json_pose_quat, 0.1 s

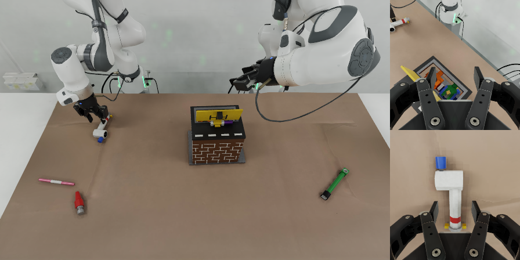R 397 -474 68, 3 2 -100, -16 -99 -2, 58. L 484 102 397, -59 -52 -62, -72 69 10, 60. Camera 1058 -40 876, -60 1 -80, 0 100 1
{"right": {"position": [0.397, -0.474, 0.068], "rotation": [0.012, -0.996, 0.082, -0.012], "gripper": 0.058}, "left": {"position": [0.484, 0.102, 0.397], "rotation": [0.415, 0.372, -0.821, 0.126], "gripper": 0.060}}

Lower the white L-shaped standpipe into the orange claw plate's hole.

{"left": {"position": [0.449, 0.100, 0.408], "rotation": [0.397, 0.337, -0.844, 0.126]}}
